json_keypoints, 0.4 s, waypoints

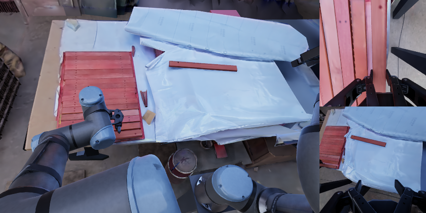R 309 -540 439, 31 23 -92, 15 -97 -19, 88. L 307 192 48, 0 4 -100, -100 0 0, 35. Camera -74 85 870, 52 -19 -83, -18 -98 11
{"right": {"points": [271.1, -568.1, 549.8, 300.4, -488.0, 449.7, 316.9, -592.2, 428.9]}, "left": {"points": [307.2, 187.1, 168.4, 279.1, 192.1, 48.5, 334.5, 192.0, 48.4]}}

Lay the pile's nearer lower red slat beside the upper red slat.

{"right": {"points": [271.0, -568.0, 549.8, 300.3, -487.8, 449.8, 316.8, -592.0, 428.8]}, "left": {"points": [304.0, 186.5, 154.6, 272.2, 191.5, 34.0, 341.0, 191.5, 35.5]}}
